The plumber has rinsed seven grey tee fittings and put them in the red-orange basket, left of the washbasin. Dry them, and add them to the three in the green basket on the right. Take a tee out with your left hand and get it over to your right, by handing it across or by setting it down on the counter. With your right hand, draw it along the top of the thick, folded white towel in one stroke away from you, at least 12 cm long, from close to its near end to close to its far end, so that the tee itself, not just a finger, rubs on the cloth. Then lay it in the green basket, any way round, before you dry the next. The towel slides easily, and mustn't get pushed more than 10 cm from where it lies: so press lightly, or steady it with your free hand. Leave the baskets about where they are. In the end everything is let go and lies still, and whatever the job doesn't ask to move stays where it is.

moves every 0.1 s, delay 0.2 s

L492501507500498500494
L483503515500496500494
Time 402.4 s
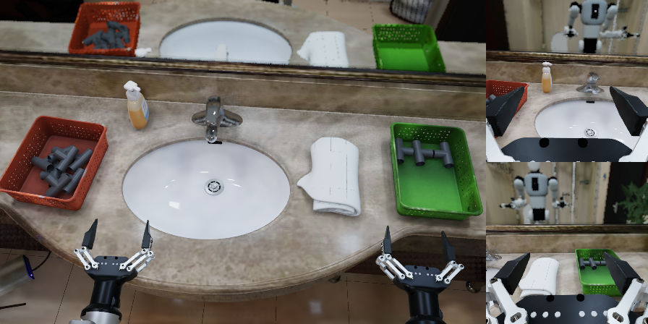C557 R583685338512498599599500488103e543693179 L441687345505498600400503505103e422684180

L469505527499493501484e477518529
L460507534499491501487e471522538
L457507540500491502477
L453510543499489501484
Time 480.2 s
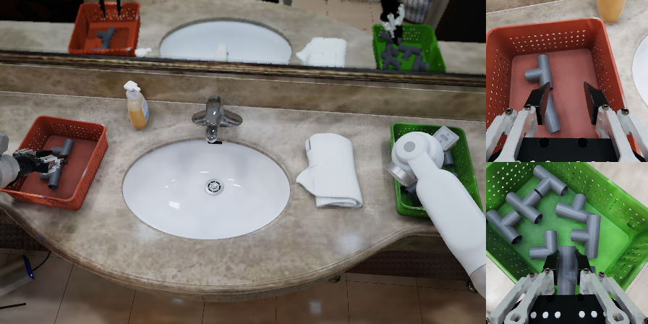C557 R621739393544585531557500418022e607663281 L375727408516570570403497525045e366653268

R500511497499501500525 L490546502
R499507496499500500519 L501540505
R499502499500500500506 L499528508
R495490495 L497515511
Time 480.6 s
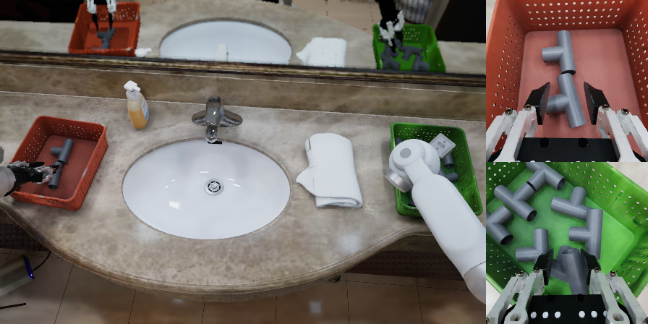C557 R622742393544584530557500418045e606664282 L370744409514571569402499522045e370658272

R491477492 L498513510
R490455493 L499508506500500500460
R492439494 L499504502500500500460
R495444499 L497502500499500500467
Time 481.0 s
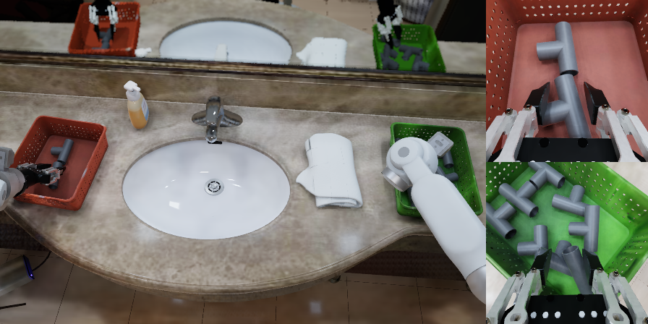C557 R619737390544585529556499417046e607663281 L370748413514571569402499521039e374662277

R496458500 L499502499499500500478
R499480499 L502490498500500500478
R501492500e507487501 L504479495500500500478
R502499499e507486501 L508457493
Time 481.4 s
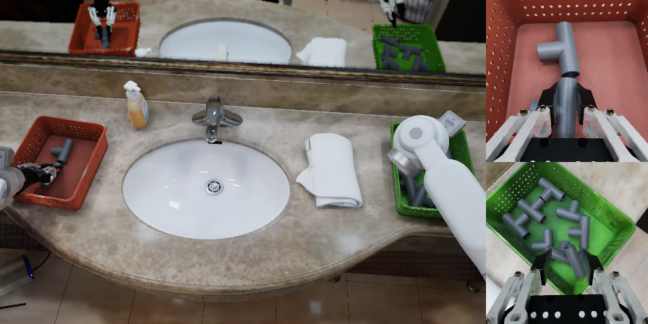C557 R617718389544584530557500418046e611658280 L370748413514571569402499521023e374661277

R504497499 L514444491500500498490
R502498500 L532447492500500485490
L545460492500500473490
Re505489501 L543478491499499471490
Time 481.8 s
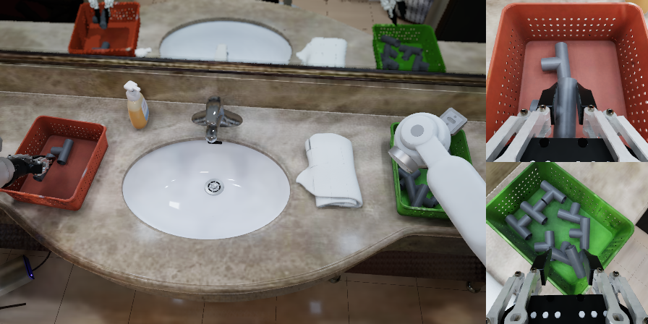C557 R617717389544584531557500418046e613654280 L374730410517571569402505519023e368655271

Re505487501 L536487493499498472490e498498496
R505498499 L527495494498498479490e499497499
R503499499 L514499495498499486490
R502500499 L506497498500500493490
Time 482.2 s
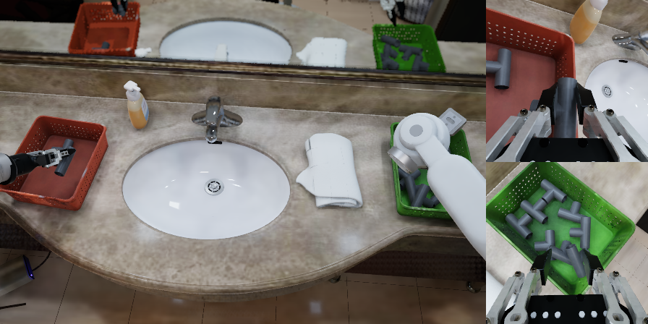C557 R616717389544584531557500418046e614652281 L391720407543560568412544517023e366654268

R502500499e503494500 L500502499
Re502494500
R502499499
R501499499
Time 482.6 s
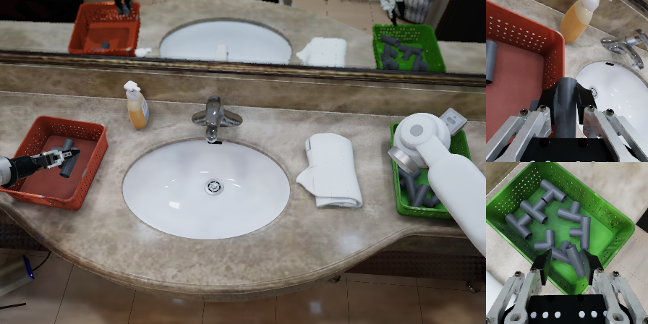C557 R616717389544584530557500418046e614650281 L394720406548556567416552516023e366654268

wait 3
R496500498502496496500 L512499498499501499490
R491500496504491491500 L525499497499502498490
R483503491505485486500 L547497495500505496490
R478504488507482482500 L560497493499507495490
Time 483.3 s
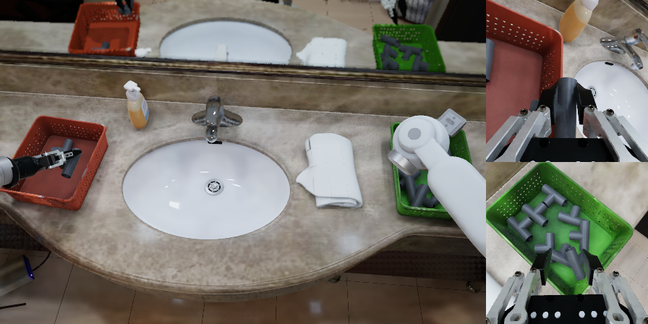C557 R616716389547581534559499420046e615650279 L396720405549556567417553516023e366654268

R474505486508480481500 L571497492499508494490
R472506484507479480500e510500485 L573495492499508494490e503503506
R473506484507479479500e509500486 L574496490499508494490e504503509
R472506485508478479500 L573495491500508495490
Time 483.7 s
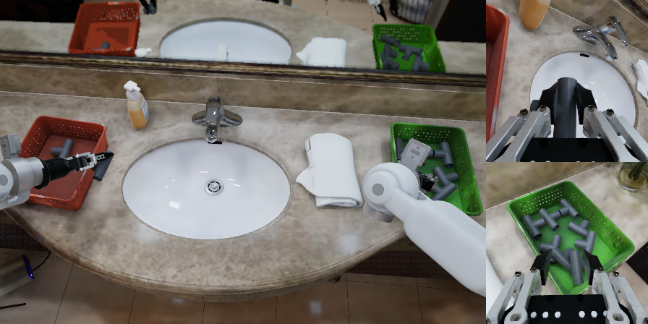C557 R607715386556559558578487439046e619651272 L424719401560553560423560523023e368657269

R473508483507479480500 L574496491499508494490
R475509482507480479500 L574495491499508494490
R475507484507479479500 L572495491499508494490
R475509483507479479500 L572495491499508494490
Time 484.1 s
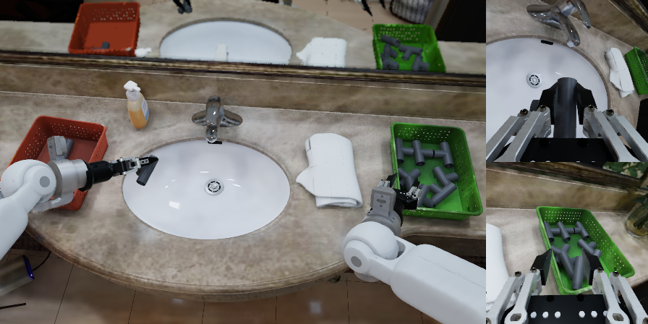C557 R598714383551536578585469458046e622652268 L449717398568549554430566529023e371660273

R477507484508480479500e504509484 L571495491499508494490e516509522
R477509484507481479500e504510484 L571495491499508494490e517507524
R481510484507482479500 L570496492499507495490
R480509485507480479500 L571496492499507494490
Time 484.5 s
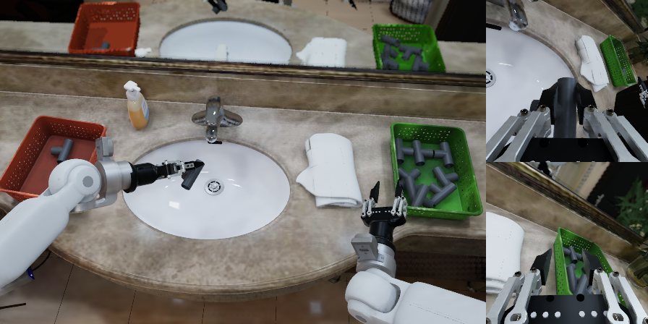C557 R586713379531511594581446479046e623653264 L478716393578543545440572534023e379666280

R480508486507480478500 L571495491499508494490
R481506486508481478500 L568496492499507495490e529508527
R480504488509481479500e503500492 L568497493499507495490e531506527
R480503488509480478500e504499492 L568497493500508495490
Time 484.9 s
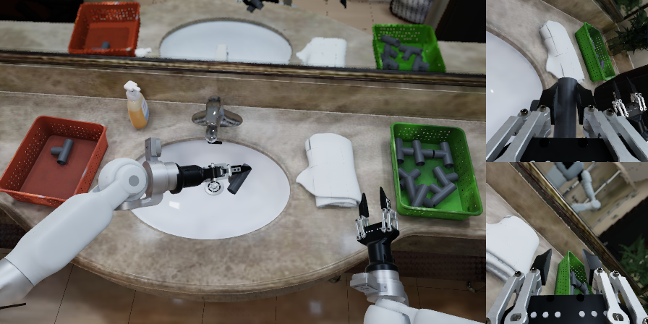C557 R576714373503494600565424493046e624654260 L508714388586537536450578539023e390672289

R483504488509481478500 L565498493499507495490
R482504489509481478500 L560498495499506495490
R480502490509481479500 L545499496499504496490
R480501490509481479500 L532500498499503498490e518494516
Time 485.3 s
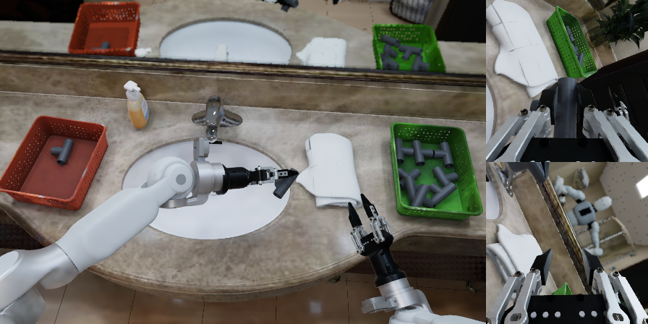C557 R565715368469486594538408498046e625652259 L536712384592530526461582542023e404675299

R480501491510481478500 L514501501e506488513
R481500491510480478500 L504500501
R479499495509482480500e501490504 L498502501
R478498498509483482500e500491505 L498502500
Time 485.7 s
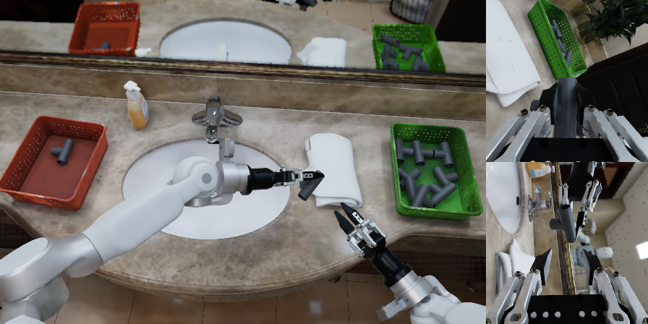C557 R554716363439489578509401493046e626648261 L547712382594528522465583543023e412675304

R479496506506490489500 Le495490506
R480497514503496495500 Le495487507
R478498513502498498500
R481498513
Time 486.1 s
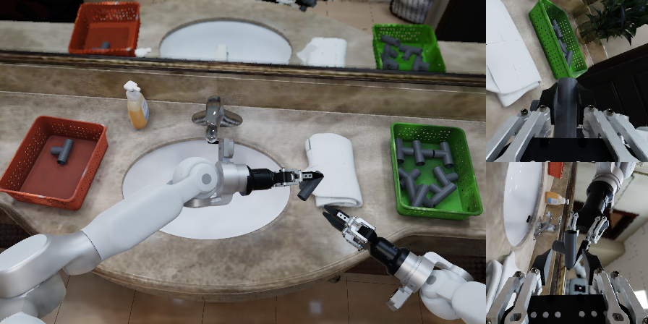C557 R546716363424498565489402485046e626645264 L547712382594528522465584542023e412673305

R481498514
R480498515
R480498514 Le497491505
R482499513 Le497489506
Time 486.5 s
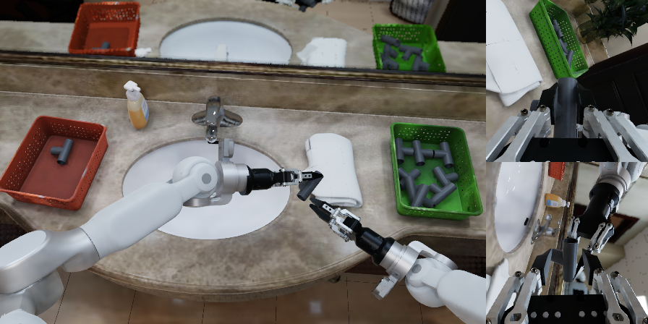C557 R539716368423499564488402484046e623646269 L547712382593528522465583543023e411671306

R489499508500500500460
R495499504500500501460
R499499502500500500465
R500502502500500500478 L501498500
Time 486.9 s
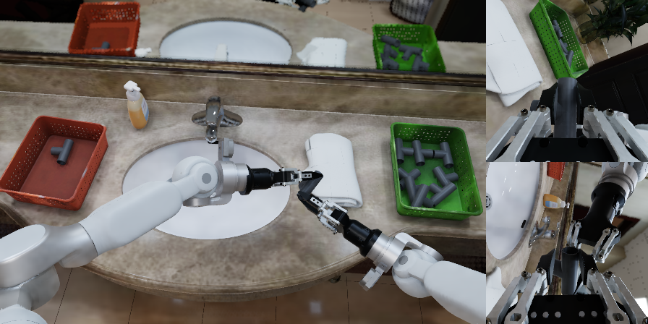C557 R533715372423498564489402483029e621648272 L547712382593528522465583543023e410669307

R501502502500500500478 L501498499
R501502501500500499478 L501498499
R501502501 L501498499
R501502501 L502498499
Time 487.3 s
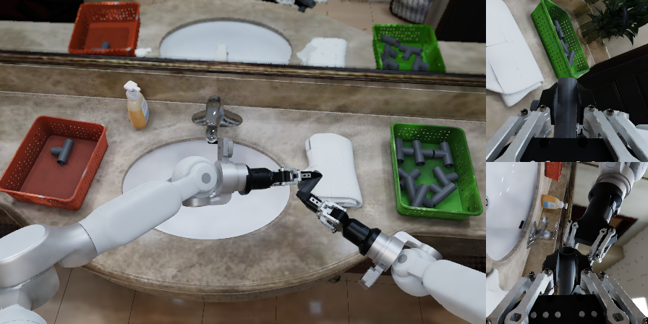C557 R533715373423498563489402483023e620648273 L546712383593528522464583543023e410669307

R501502501 L502498499
R501502501 L502499499
R501502501 L502499498
R501502501e501504496 L502499498
R501502501e501504496 L502498498
R502501500 L502498498
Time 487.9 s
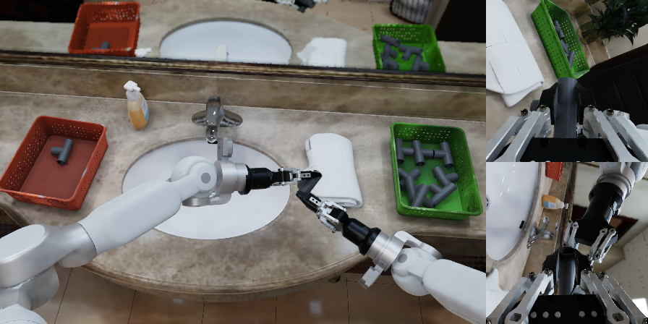C557 R533715373422498563489402483023e620648273 L546712383593528523464583543023e410669307

L502498498
L502498498
R502501500499501500504 L502498498500501499521
L501498498500501499521
R511502504499501501500 L498498498500500500518
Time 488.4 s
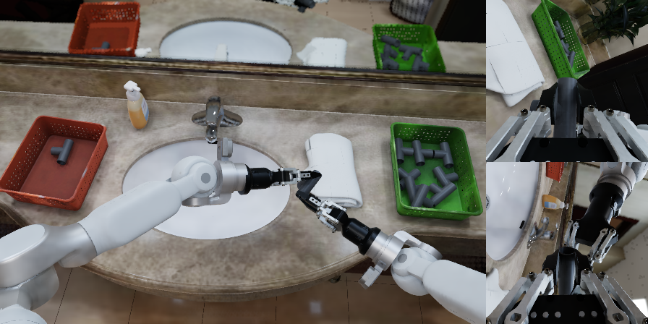C557 R533715373423498563488402483023e621649272 L546712383593528522464583543024e410669307

R519501506499501503500 L494499499500499501506
R526499512493506509500 L490499498
R527495515486511515500 L488499498e489491499
R525493514483513518500 L486501498501500502500e487489499
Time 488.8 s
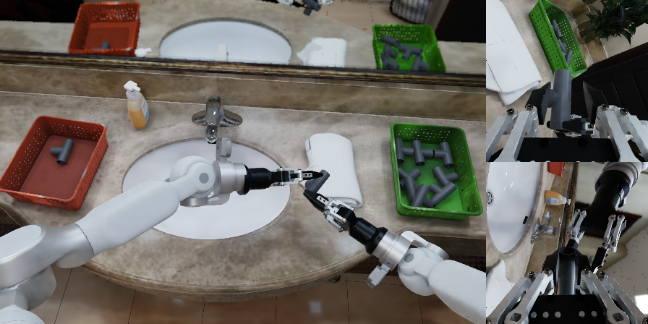C557 R539716375425498566491401487023e621649271 L545711382594528522465583543043e409668307

R523491513483514520500 L484502498503500504500
R519492512483515520500 L493509501504499506494
R516493511482514520500 L502517504505498509494
R511494510482514520500e506502485 L511520506506499510489
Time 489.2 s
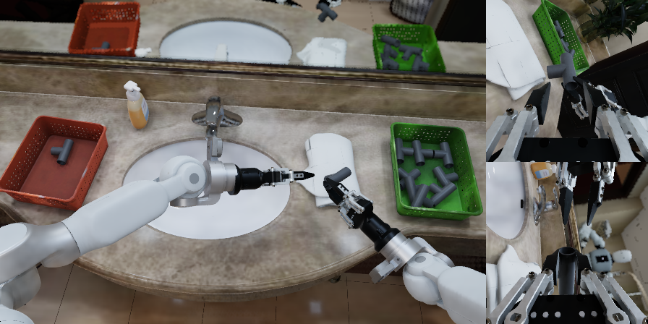C557 R552715381441498581517402510023e623649266 L540711381593530523462581545043e405665307

R510495510483514520500e505503486 L514521507506499510492
R507497507484514521500 L514523510506498511488
R506500507483515520500 L513524510507498512492
R502501507483514519500 L513522511507499511489
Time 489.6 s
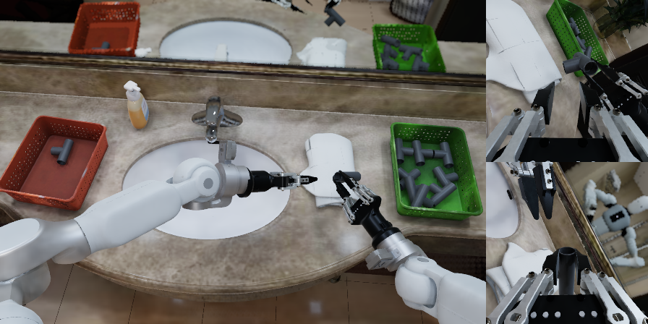C557 R559715386460506591549417527023e626649261 L544718384587540528451571551032e409665309

R499499507483514519500 L513523510506499511492
R500500507483514520500 L511524512506498511489
R499499507484514520500 L512523511507498511492
R500500508484515519500 L510523510506498511491
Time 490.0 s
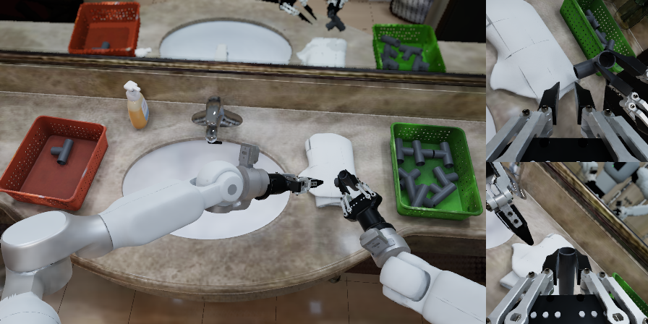C557 R562718389478522595576443531023e626649260 L551727387580550534441557557019e418665313

R497499508484514520500e496508502 L510521509505498510495
R497498509484514520500e495509503 L505520508504498507500
R500500509483515519500 L501520505503499504500
R499500510483515519500 L497521503
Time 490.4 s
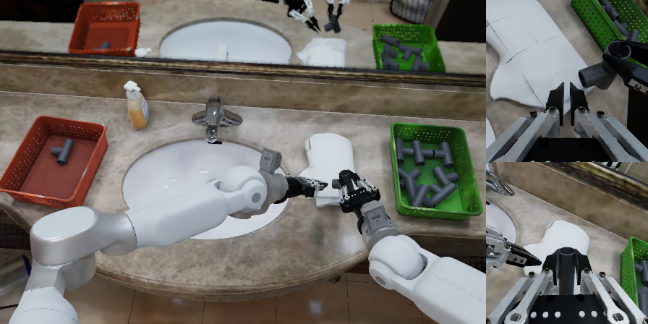C557 R564721391489542590594476522023e625651261 L556735390572556540433544560009e427666315

R500498511484515519500 L497520501
R500495509492509511500 L498512501
R499493507500502503500 L497507501
R498498502 L498503501
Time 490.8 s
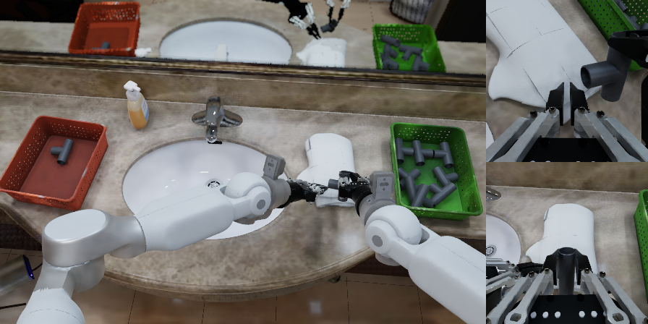C557 R564723393493560580600506504023e623653264 L556741391571557541432541561009e430667315

L498503501
L499502500
hold
hold
